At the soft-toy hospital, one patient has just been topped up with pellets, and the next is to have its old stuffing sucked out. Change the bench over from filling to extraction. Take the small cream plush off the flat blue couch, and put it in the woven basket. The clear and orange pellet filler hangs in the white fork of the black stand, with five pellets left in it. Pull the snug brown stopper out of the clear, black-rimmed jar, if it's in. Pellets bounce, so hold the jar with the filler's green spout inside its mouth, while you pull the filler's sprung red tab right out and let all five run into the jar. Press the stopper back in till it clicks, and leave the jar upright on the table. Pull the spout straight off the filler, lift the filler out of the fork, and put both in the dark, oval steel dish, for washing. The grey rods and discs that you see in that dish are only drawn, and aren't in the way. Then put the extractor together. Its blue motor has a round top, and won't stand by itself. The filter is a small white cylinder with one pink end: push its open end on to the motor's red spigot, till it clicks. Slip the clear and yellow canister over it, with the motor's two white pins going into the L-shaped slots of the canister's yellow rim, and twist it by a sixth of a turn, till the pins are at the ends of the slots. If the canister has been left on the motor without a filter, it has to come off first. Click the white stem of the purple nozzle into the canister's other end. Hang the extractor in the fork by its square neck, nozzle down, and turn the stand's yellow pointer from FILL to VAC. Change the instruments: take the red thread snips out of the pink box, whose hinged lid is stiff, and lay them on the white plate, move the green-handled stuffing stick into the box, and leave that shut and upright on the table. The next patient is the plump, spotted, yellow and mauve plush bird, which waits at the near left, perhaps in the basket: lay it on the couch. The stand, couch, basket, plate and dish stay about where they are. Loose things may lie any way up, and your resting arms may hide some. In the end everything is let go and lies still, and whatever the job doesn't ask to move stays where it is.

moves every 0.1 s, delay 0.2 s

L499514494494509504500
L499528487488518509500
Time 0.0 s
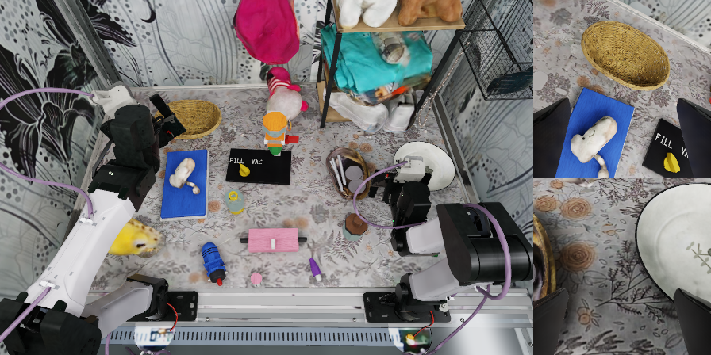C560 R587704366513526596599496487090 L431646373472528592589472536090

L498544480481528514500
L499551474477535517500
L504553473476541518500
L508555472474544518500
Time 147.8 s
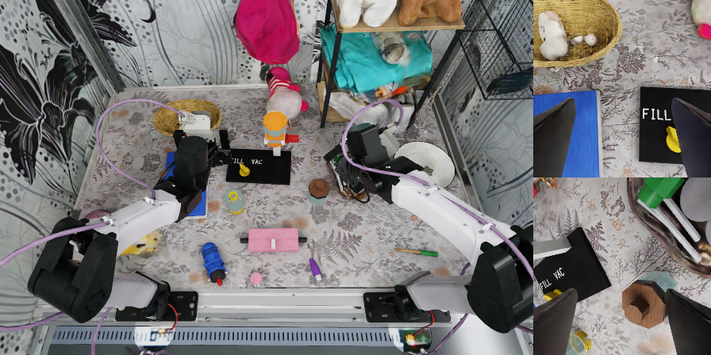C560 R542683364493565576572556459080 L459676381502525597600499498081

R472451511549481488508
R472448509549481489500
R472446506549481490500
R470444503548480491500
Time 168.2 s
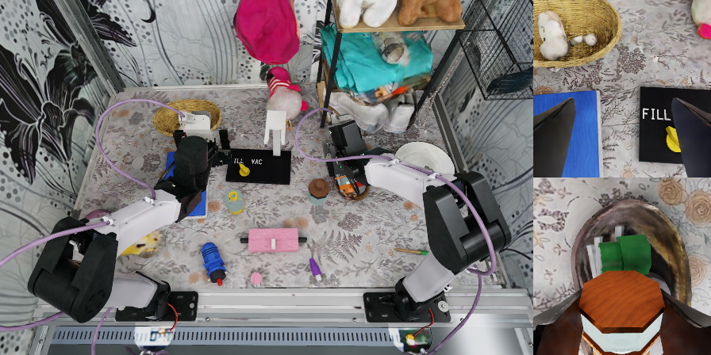C560 R553702377506573569597481512057 L459676381503525597600499498081

hold
R501500499500501499526 L507502486494497499500
R501500499500501499526 L513504472489494498500
R501500499500501499525 L512503473489494498500
L515497469488491498500
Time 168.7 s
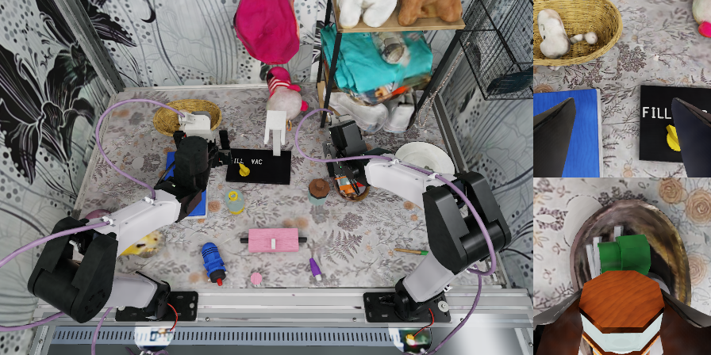C560 R554702377506572569597480512079 L460678379501530595600499499081

L512497468486487497500
L507499474488488498500
L515507477485487498500
L517514481483485499500
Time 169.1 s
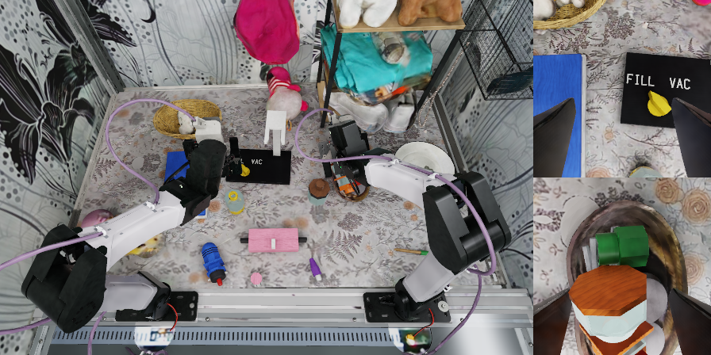C560 R554702377507572569597480511082 L467678371499540592600497502081

L517514486484485500500
R498493498 L522522490484486501479
R496485497 L518528493483486501479
R496480496 L519527498484486501485
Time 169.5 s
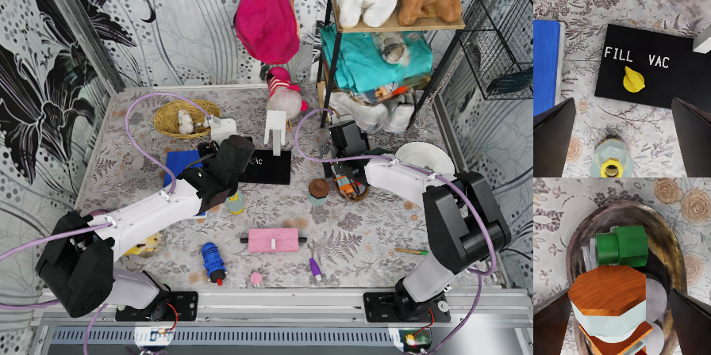C560 R554702377507572569597480511082 L476681367494553585599495510078

R494471495 L511526502489489501500
R492464497 L501522504493492502500
R492462498503500503500 L493519505497495502500
R494468498502500502500 L495513506499497502500
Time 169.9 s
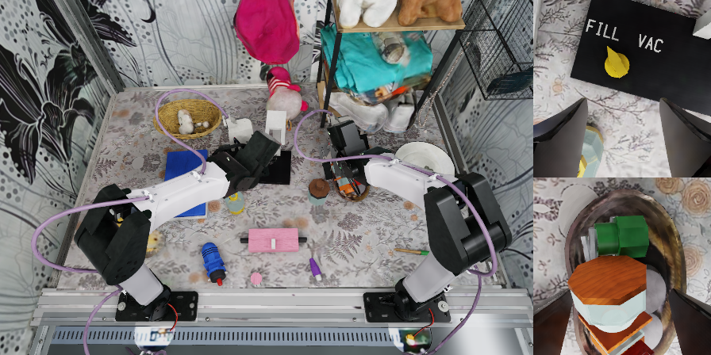C560 R554700375508574567597478512082 L482691368486565575598497521060

R496473496 L495507505500497501500
R496477494 L496503504
R496477494 L496502501
R496476495502501502500 L496502501
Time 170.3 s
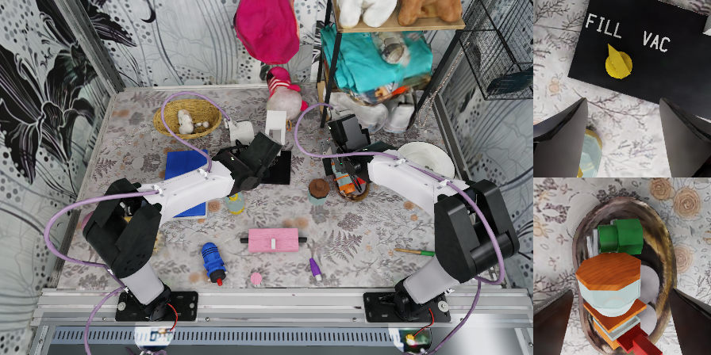C560 R553695374508574567597479512082 L482693370484566574597498522060

R496475497503501503500 L496502501
R496475497503501503500 L496502501
R495476498503500502500 L496502501
R495479499503500502500 L496502501
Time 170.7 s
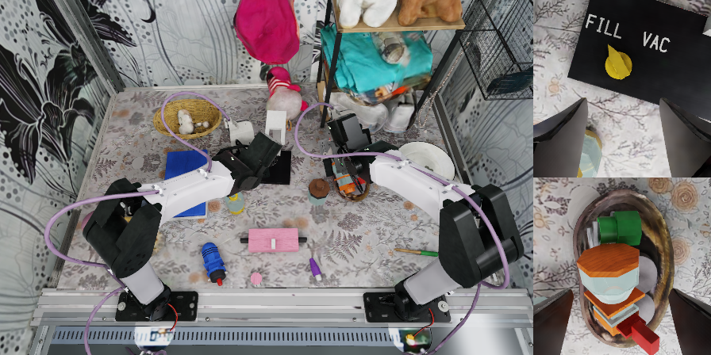C560 R553693372508574567597479512082 L482693370484566574597498523060

R495481501502500502500 L496502501
R496483501502500502500 L496501501
R496484502502501502500 L497499500
R496484502503501502500 L497499500
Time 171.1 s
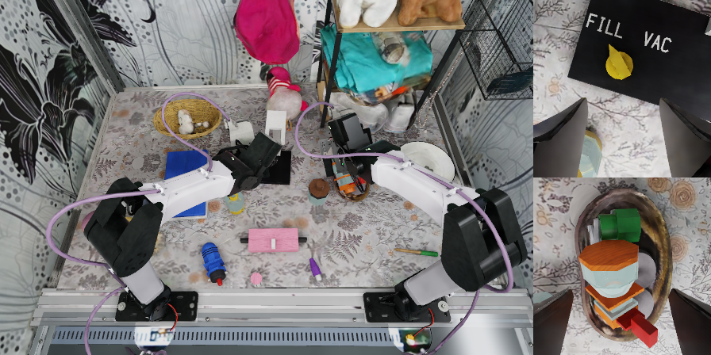C560 R553691371508574567597479512082 L482694370484566573597498523060

R496484502503500502500 L498499500
R496484503503500502500 L498499500
R496484503503500502500 L497499500
R496484503503500502500 L497499500
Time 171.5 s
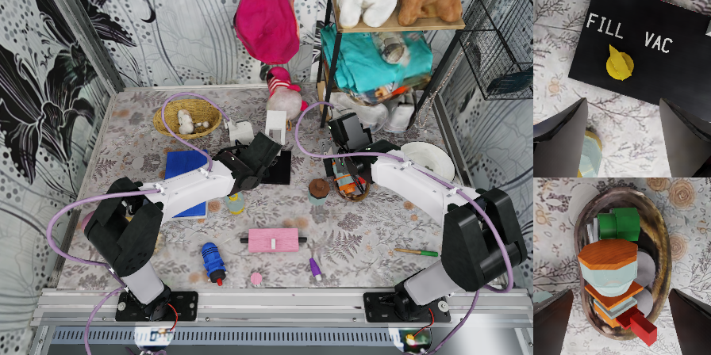C560 R553691371508574567597478512082 L482694370484566573597498524060

R496484503503500502500 L497499500
R496484503503500502500 L498499500
R496484503503500502500 L498499500
R496485503503500502500 L498499500
R497490501 L498499500
R498496500 L497499500
R500502499 L498499500
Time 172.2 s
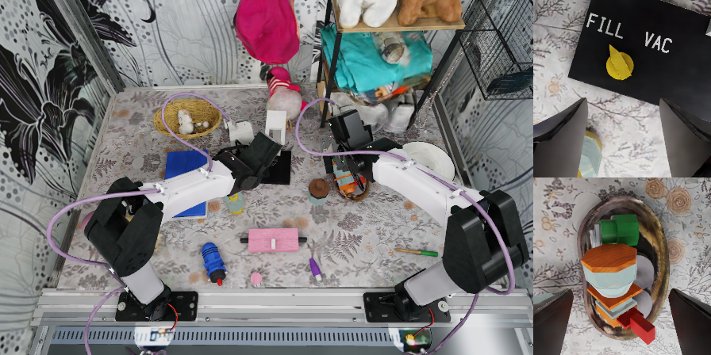C560 R552687372507572569597480511082 L482694370484566573597498524060

R500503499 L498499500
R500503499 L498499500
R500503499 L498499500
R500503500 L498499500
R500503500 L498499500
R500503500 L498499500
R500503500
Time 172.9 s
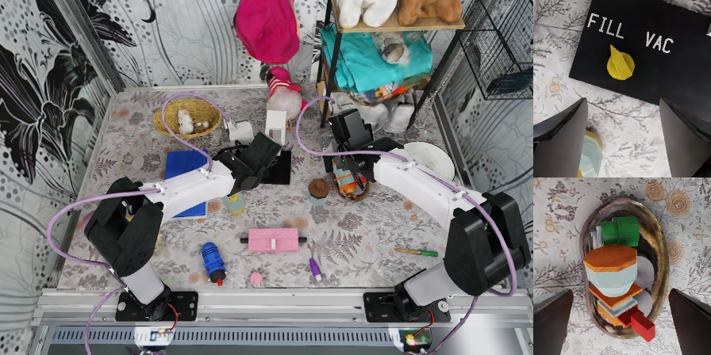C560 R552687372507572569597480511082 L481694370483566573597498524060

R500503500
R500503500
R500503500
R500503500 L499509508500500500480
R500502500 L497518514500500500480
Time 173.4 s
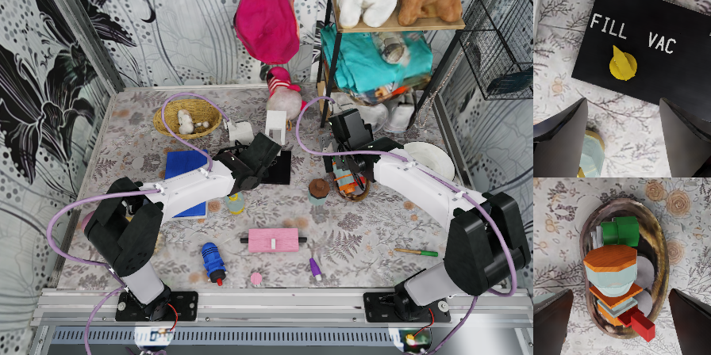C560 R552687372507572569597480511082 L481694370482566573597499524060

R500502500 L497520515500500500486
R500502500 L498520515
R500502500 L500517512
R500502500 L501516511501503498500
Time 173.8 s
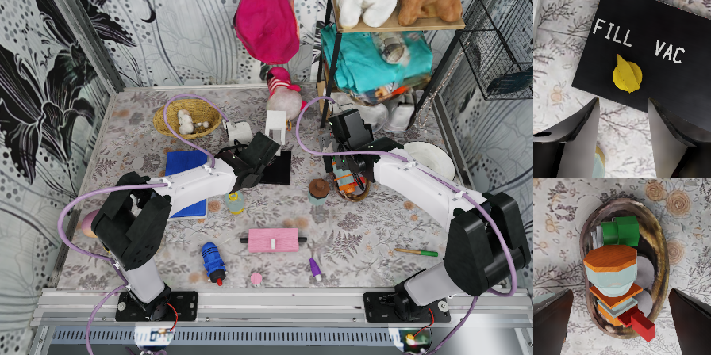C560 R552687372507572569597480511082 L479698373480566572596500527040

R500502500 L500517509500503499500
R500502500 L500518505499503499500
R500502500 L501519502498504500500
R500502500 L501518501498504499500
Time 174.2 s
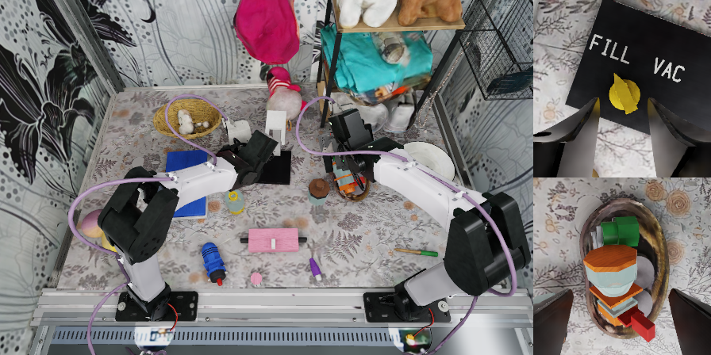C560 R552687372507572569597480511082 L479701377479564574596499528040

R500502500 L500519500498504500500
R500502500 L499519500497504500500
L499518499497504500500
L500516497497504500500
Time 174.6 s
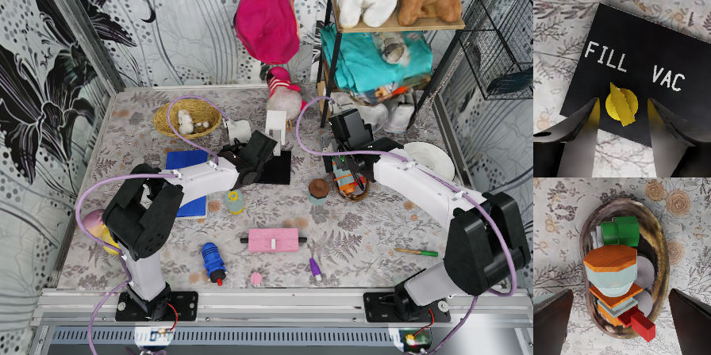C560 R552687372507572569597480511082 L479703380480564575596498528040

L500513495497504499500
L501512494497504499500
L500512493497504499500
L500511494497503500500
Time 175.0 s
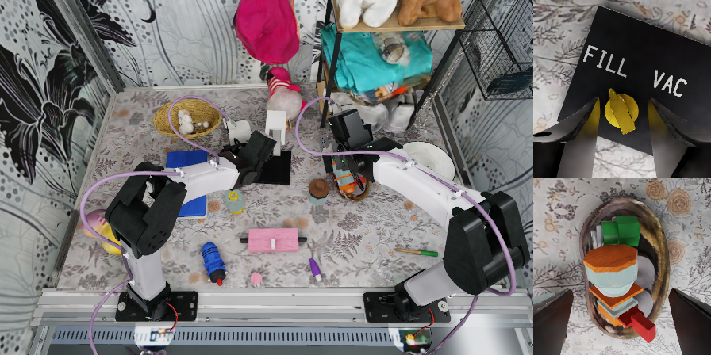C560 R552687372507572569597480511082 L478704381480564575596498527040

L500511494497503500500
L500511494497503500500
L500511494497503500500
L500511494497503500500
L500511494497503500500
L500511494497503500500
L500510494497503500500
L500507495498502500500
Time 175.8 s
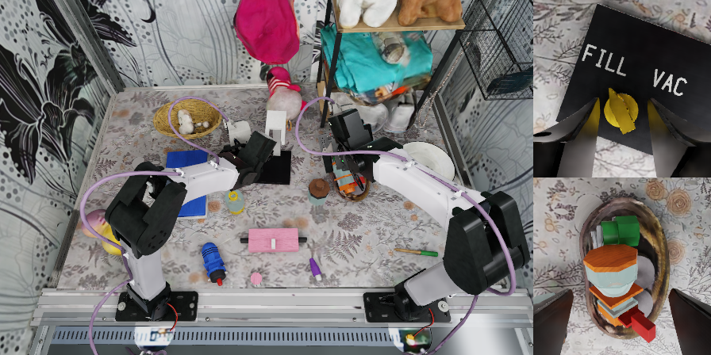C560 R552687372507572569597480511082 L479705380481564574596498527040

L501503498
hold
hold
L501501500500501500460
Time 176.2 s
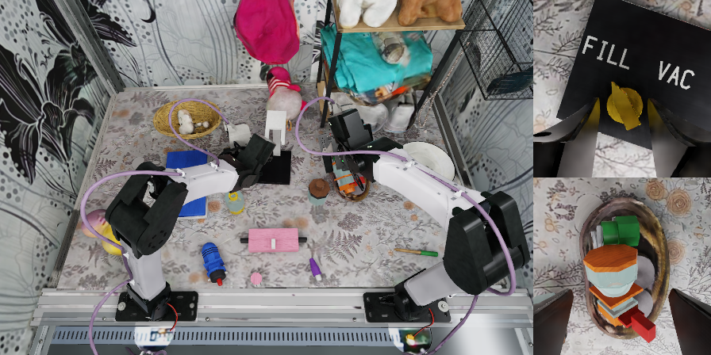C560 R552687372507572569597480511082 L478707379481565573597499526040

L501501499499501500460
L500501499499501500474
L500501499500500499489
L500501499500500499489
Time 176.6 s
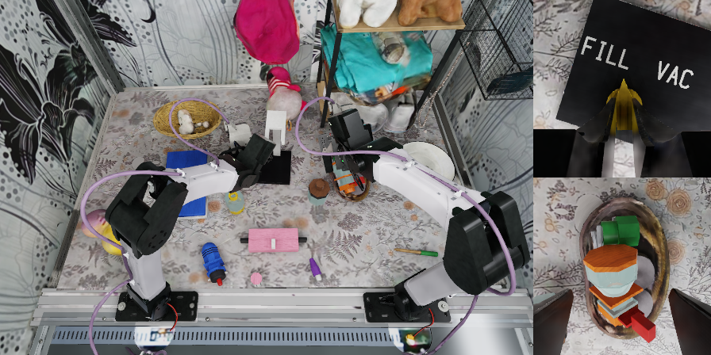C560 R552687372507572569597480511082 L478707379482565574597499525012

L500501499500500499489
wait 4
L508498503501514498490
L516495506503528497490
L516495504503534497490
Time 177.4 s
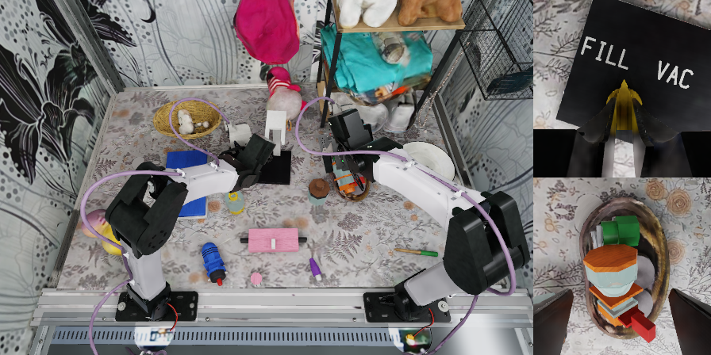C560 R552687372507572569597480511082 L478707379482565574597500524012

L515495503503534497490
L515495501502532497490
L514496499502531497490
L513496498502531497490
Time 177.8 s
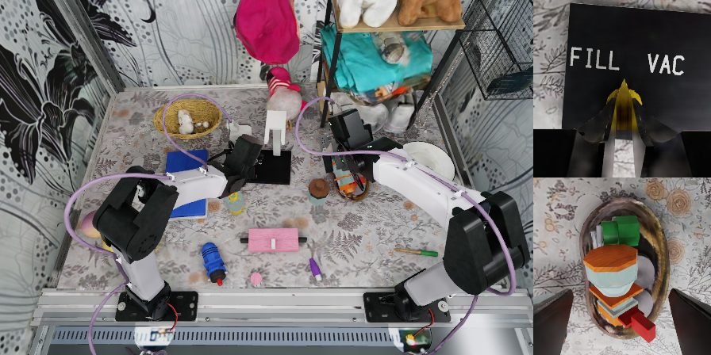C560 R552687372507572569597480511082 L479707379504565576600500494012

L513497497502531498490
L512498496501530498490
L512498495501530498490
L511499494499530498490
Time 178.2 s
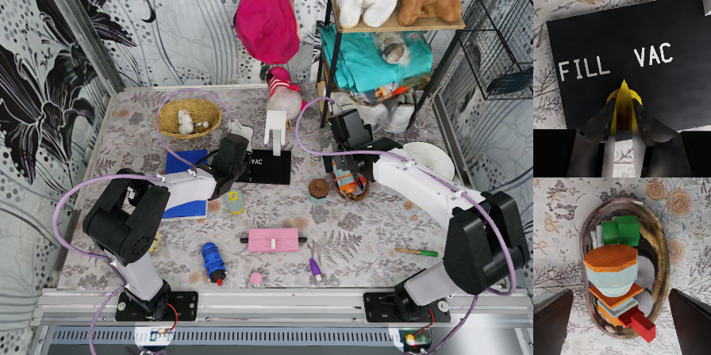C560 R552687372507572569597480511082 L480707379524564573595500469012

L510500492498530499490
L510500491498530499490
L509501490497530499490
L508501489496530499490
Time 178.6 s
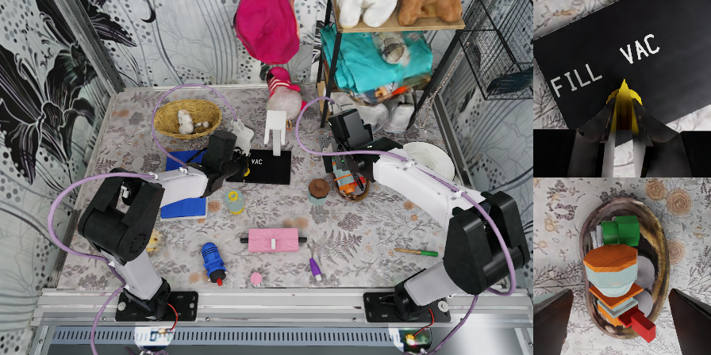C560 R552687372507572569597480511082 L480707379541564565585500447012

L507501488496530499490
L507501488496529499490
L506501487496529499490
L505500490496519499490
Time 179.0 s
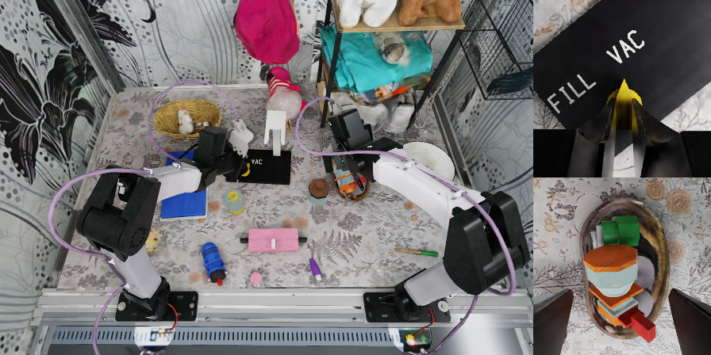C560 R552687372507572569597480511082 L481707379554564555571500430012

L503500493496509500490
L504500493496505500490
L504500494496505500490
L504500493496505500490
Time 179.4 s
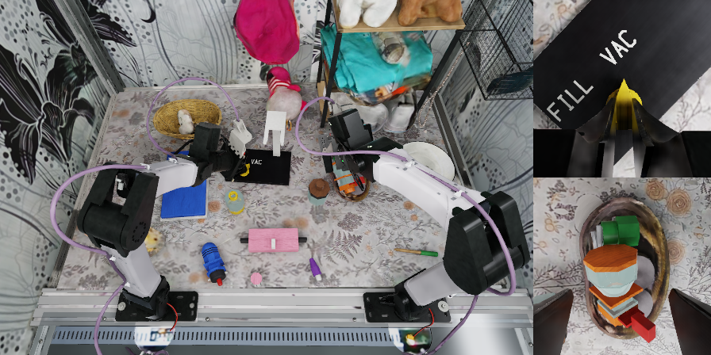C560 R552687372507572569597480511082 L481707378561563548563499422012

L504500494496505500490
L504500493496505500490
L504500493496505500490
L504500494496505500490
L504500494496505500490
L504500494496505500490
L504500494496505500490
L504500494496505500490
L504500494497505500490
L504500494497504500490
L504500493498503499490
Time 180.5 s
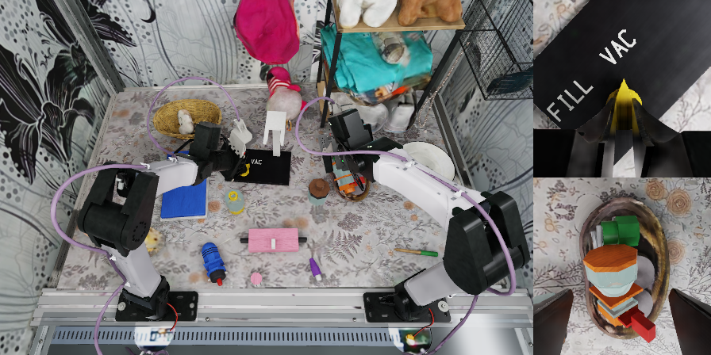C560 R552687372507572569597480511082 L481707378561564546562499421012

L504500493498503499490
L504500494498503499490
L503500496499502499523
L502500498499501500523
L502500498499500499521
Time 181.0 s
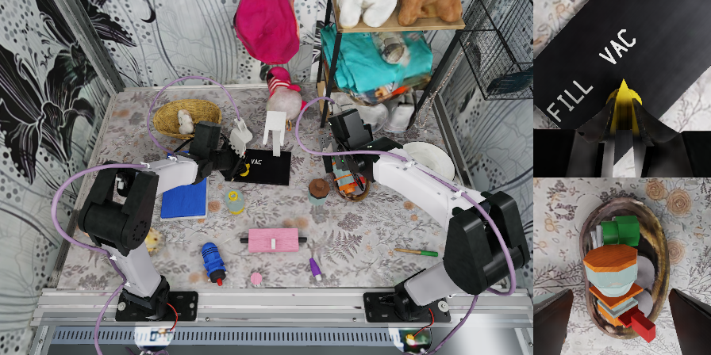C560 R552687372507572569597480511082 L481707378561565546561499421013

L501497503
L501497503
L501497503
L494485498
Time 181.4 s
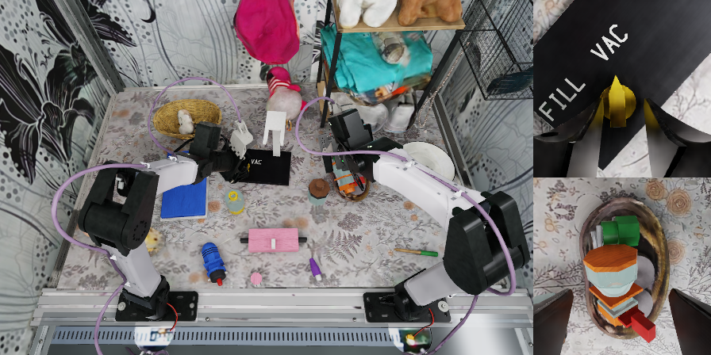C560 R552687372507572569597480511082 L481708377562566543559497419034

L487473493
L482462484500495500500
L480451479501491500500
L483445464498482500500
L483449450494472501500
L481457438488462503500
